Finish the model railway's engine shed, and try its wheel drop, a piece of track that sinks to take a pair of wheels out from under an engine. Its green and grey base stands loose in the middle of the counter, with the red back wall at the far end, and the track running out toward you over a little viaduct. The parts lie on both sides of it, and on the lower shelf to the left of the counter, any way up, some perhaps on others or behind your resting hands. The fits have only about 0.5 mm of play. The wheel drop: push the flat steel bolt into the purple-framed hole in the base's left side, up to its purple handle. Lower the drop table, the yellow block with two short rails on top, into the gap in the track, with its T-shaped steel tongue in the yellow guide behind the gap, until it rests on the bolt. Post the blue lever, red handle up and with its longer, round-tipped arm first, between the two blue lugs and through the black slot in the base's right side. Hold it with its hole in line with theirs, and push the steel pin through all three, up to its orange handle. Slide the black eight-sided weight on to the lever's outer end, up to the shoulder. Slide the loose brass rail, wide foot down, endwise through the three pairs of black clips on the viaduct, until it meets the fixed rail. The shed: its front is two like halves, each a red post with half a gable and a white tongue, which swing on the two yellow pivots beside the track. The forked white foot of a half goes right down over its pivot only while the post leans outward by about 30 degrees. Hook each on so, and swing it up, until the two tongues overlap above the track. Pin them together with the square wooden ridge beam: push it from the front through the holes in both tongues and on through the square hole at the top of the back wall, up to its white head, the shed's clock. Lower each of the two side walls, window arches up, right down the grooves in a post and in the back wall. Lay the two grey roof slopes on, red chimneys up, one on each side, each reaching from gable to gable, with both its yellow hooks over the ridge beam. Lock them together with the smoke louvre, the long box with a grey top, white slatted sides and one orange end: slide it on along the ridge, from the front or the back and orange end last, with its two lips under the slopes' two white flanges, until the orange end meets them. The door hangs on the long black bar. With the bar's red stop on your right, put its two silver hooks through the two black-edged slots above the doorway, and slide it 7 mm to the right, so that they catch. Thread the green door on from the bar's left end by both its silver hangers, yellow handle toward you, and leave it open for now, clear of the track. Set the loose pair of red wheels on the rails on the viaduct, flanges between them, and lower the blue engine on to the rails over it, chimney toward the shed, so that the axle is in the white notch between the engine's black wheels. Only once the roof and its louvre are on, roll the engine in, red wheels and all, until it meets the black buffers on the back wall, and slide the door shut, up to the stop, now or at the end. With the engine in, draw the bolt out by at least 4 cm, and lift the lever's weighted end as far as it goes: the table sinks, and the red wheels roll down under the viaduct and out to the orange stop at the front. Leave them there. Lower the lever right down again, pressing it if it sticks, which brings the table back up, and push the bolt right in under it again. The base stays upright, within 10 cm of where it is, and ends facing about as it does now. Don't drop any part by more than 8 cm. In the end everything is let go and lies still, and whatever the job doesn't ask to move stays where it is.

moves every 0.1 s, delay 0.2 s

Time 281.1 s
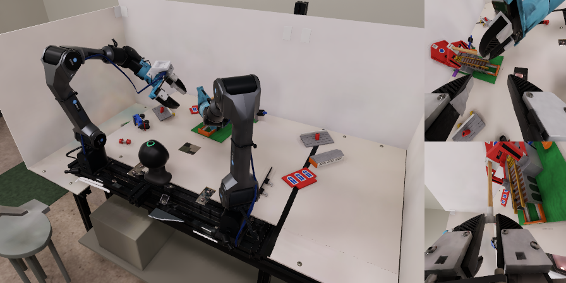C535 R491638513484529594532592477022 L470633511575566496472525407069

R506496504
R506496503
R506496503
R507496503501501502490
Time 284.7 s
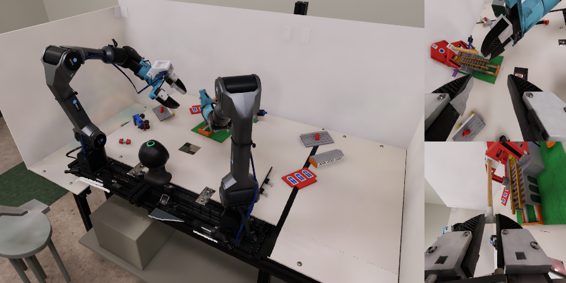C535 R492640512478526594534592482022 L470633511575566496472525407069

R508494502
R508494502
R508494503499501501490
R506493503
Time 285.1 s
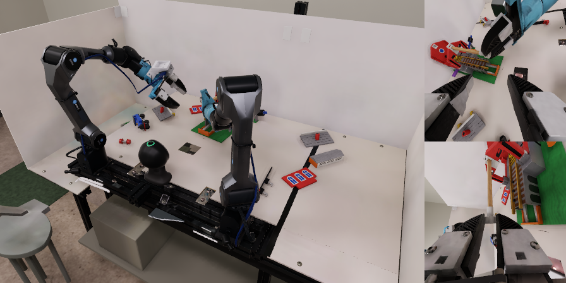C535 R493640512477526594533593483022 L470633511575566496472525407069

R505493504
R504493504499503502490
R504493505499503502490
R504493505499503502490
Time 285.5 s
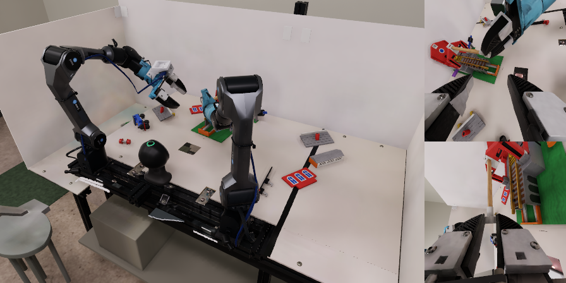C535 R493640512476527593533593482022 L470633511575566496472525407069

R504493505499504502490
R504493505499504502490
R504493505500503501490
R505494504
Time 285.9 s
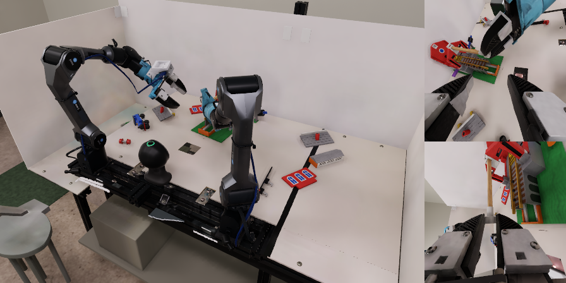C535 R492639512476527593532593481022 L470633511575566496472525407069

R505494504
R505494504
R505494504
R505494504
R505494504
R505494504
R505494504
R505494504
R505494504
R505494504
R505494505500503501490
R504494505499503501490
R504494506499504501490
R504494506499504501490
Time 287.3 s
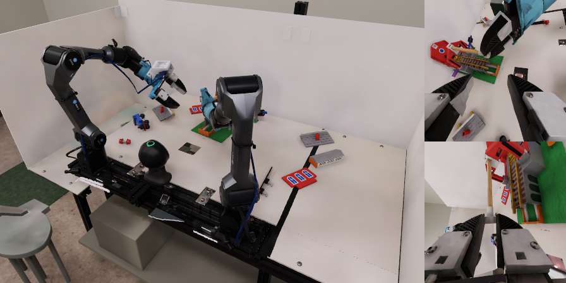C535 R492639512477527593532593481022 L470633511575566496472525407069

R504494505500504502490
R504494505500504502490
R504494506499504502490
R504494506499504501490
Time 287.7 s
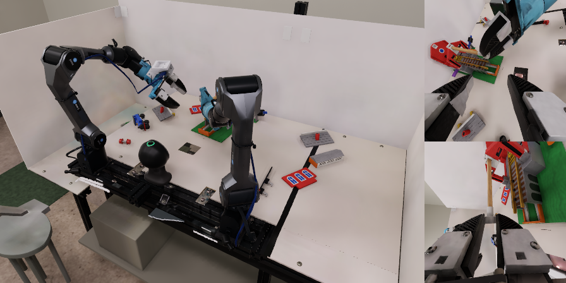C535 R492639512478528593531593480022 L470633511575566496472525407069

R505494506499504501490
R505495505500503501490
R505494505500503502490
R505494506499503502490
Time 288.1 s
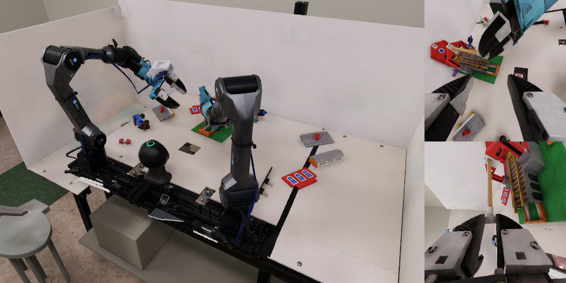C535 R491638513480529594531593478022 L470633511575566496472525407069

R504493506499504502490
R504493506499504502490
R506494505500503502490
R508494504
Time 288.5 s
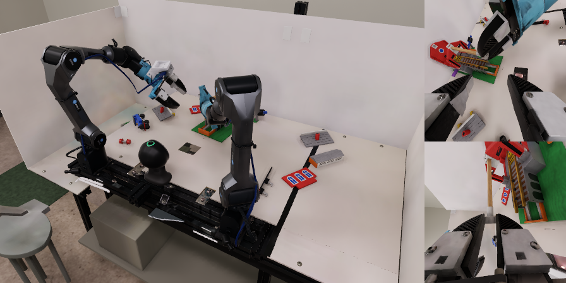C535 R491638514480529594530593477022 L470633511575566496472525407069

R509493504
R509493504500501502490
R509494503
R509494503499501501490
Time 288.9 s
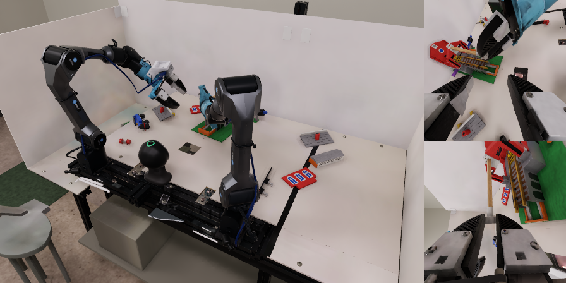C535 R491638514480530593529593477022 L470633511575566496472525407069

R509494502
R509495502500501501490
R509494502
R509494502500501501490
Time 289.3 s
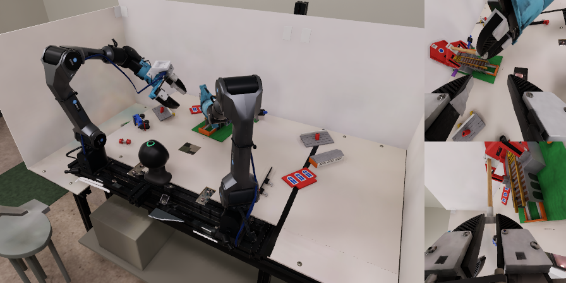C535 R492638514479530593529593477022 L470633511575566496472525407069

R509494502500500501490
R510495502
R509495501
R509495502501501500490
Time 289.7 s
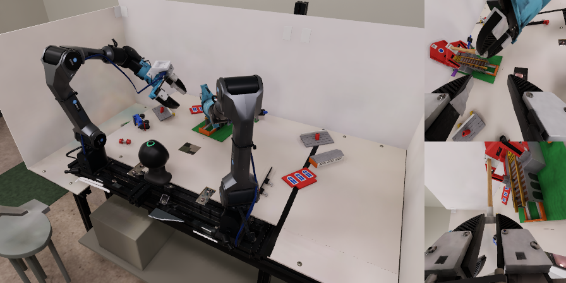C535 R492637514478530593529593477022 L470633511575566496472525407069

R510496502
R510496502501501500490
R510496502
R510496502501501500490
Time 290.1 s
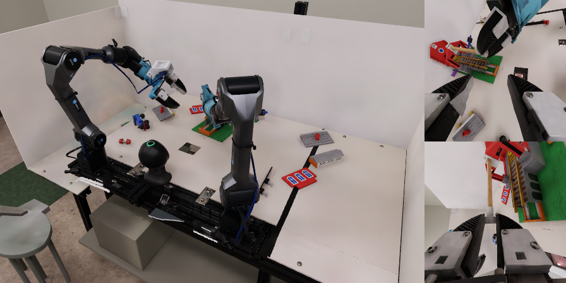C535 R493638513476530592530593478022 L470633511575566496472525407069

R508496503
R507496504
R507496504501503500490
R506497505502503500490
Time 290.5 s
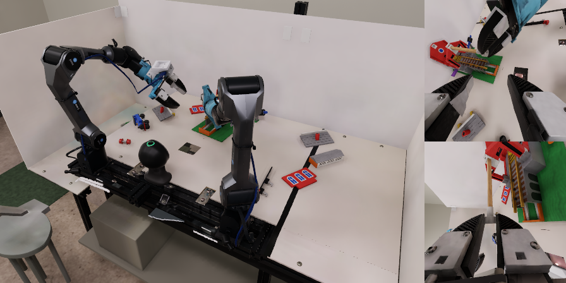C535 R493638513475530592530593478022 L470633511575566496472525407069

R506497505502503499490
R506497505501504499490
R506497506501504499490
R506497506501504499490
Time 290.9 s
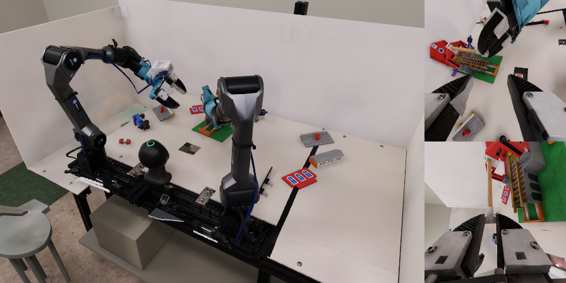C535 R493638513475529592530593479022 L470633511575566496472525407069

R506497506501504500490
R506496506501504500490
R506496506501504501490
R506496505501503501490
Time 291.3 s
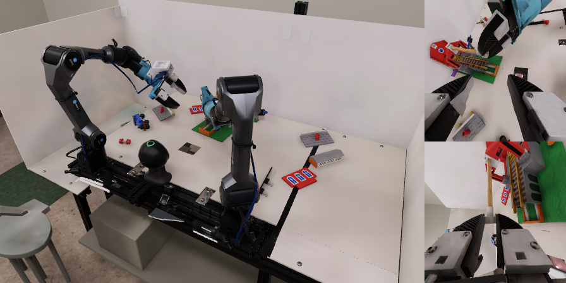C535 R493639513477529593532593479022 L470633511575566496472525407069

R507495505501503501490
R507495505501503501490
R507495505501503501490
R507495505501503501490
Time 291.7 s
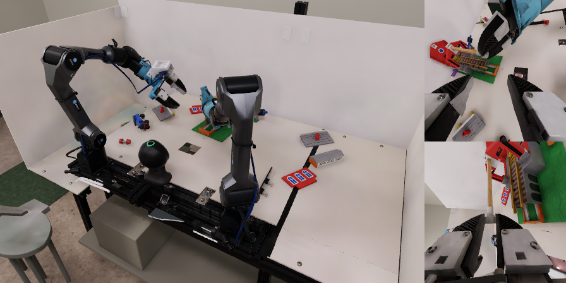C535 R492639513478529593532593479022 L470633511575566496472525407069

R507495505501503501490
R507495505501503501490
R507495505501503501490
R507495505
R507496505
R507495505
R507495505
R507495504
R508495504500502502490
R507495504
R507495503500501502490
R506495503
R506495502500501502490
R505494502500500502490
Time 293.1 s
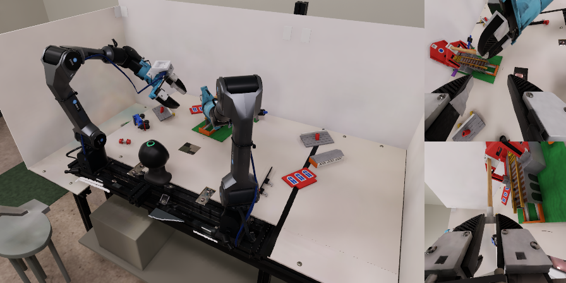C535 R492639513477529593531593479022 L470633511575566496472525407069

R505495501
R503496502
R502496503
R502497503
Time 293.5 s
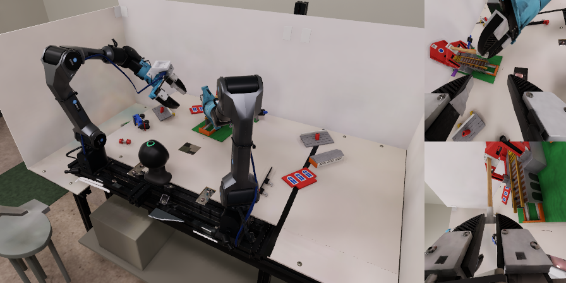C535 R493638513475528593530593480022 L470633511575566496472525407069

R501497503501502501490
R501497504501503501490
R501498504501503500490
R501498504501503499490
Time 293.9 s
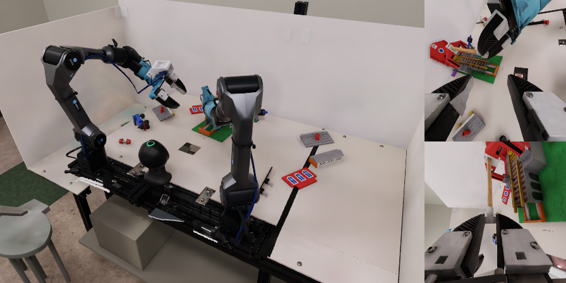C535 R492638513475528593529593480022 L470633511575566496472525407069

R502499504501503499490
R502499504
R502498504
R502499504501503500490
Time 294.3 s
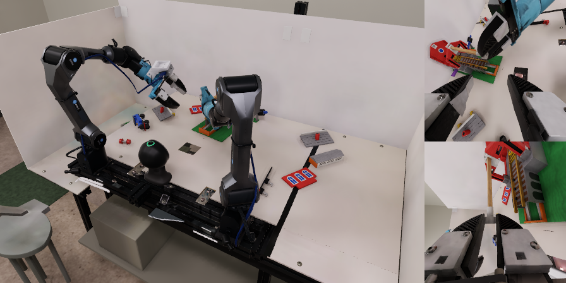C535 R492639514477527593530593480022 L470633511575566496472525407069

R502499504501503499490
R503499504
R503499504
R505498503
